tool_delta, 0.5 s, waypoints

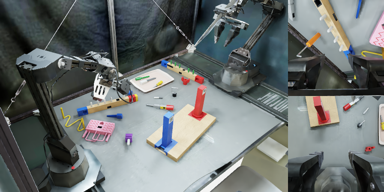R 336 453 989, -35 90 -27, -62 0 78, 40. L -210 640 867, -33 87 37, -13 35 -93, 44. Camera 755, 0 60 80, 100 0 0

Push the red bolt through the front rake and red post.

R500500500500500500499 L484514508481505430501
